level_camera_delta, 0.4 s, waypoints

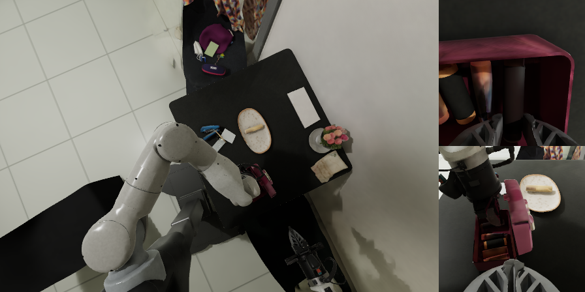R 283 735 -278, -37 50 78, 91 0 43, 0. L 154 897 -79, 23 96 15, -48 -2 88, 14. Camera 940, 1 100 7, 100 -1 0

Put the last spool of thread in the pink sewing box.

R500500500500500500500 L501511501500500500513
